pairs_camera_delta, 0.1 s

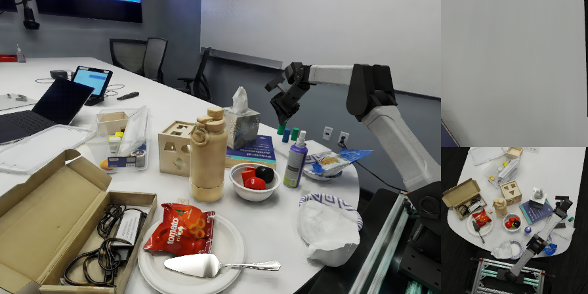R 267 -106 993, -29 44 85, 70 -51 50, 27. Camera 429, 7 -90 -44

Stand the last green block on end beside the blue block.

position x=-3 y=+34 z=+15 rotation rx=-2.6 ry=+1.1 rz=-1.6 grip=-11
